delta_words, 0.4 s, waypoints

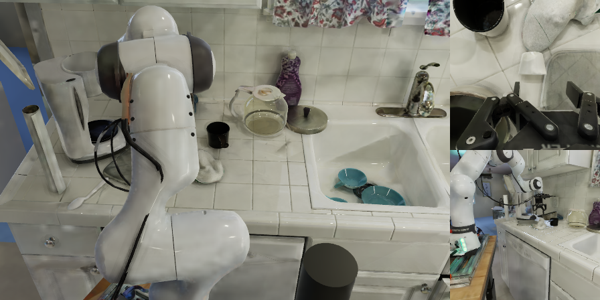R -175 823 1158, 16 99 -6, -45 2 -89, 73. Camera 1095, 0 62 78, 100 0 0

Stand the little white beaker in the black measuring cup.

R right 1 down 11 away 17 tipright 3 close 1
